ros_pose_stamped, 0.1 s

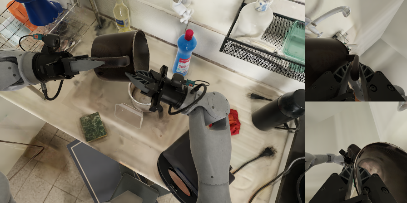R 380 121 426, -16 92 37, 95 24 -20, 4. L 353 172 469, 45 -88 13, -63 -21 75, 19. Camera 191 -45 867, 32 17 -93, 47 -89 0
right_pose: {position: {x: 0.3804, y: 0.1213, z: 0.4264}, orientation: {x: -0.407, y: -0.388, z: -0.461, w: 0.687}}
right_gripper: {position: 0.0038}
left_pose: {position: {x: 0.3527, y: 0.1724, z: 0.4690}, orientation: {x: 0.655, y: -0.079, z: 0.421, w: 0.623}}
left_gripper: {position: 0.0185}

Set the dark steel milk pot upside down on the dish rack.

right_pose: {position: {x: 0.3805, y: 0.1214, z: 0.4260}, orientation: {x: -0.407, y: -0.388, z: -0.460, w: 0.687}}
right_gripper: {position: 0.0287}
left_pose: {position: {x: 0.3529, y: 0.1733, z: 0.4684}, orientation: {x: 0.656, y: -0.078, z: 0.421, w: 0.622}}
left_gripper: {position: 0.0000}
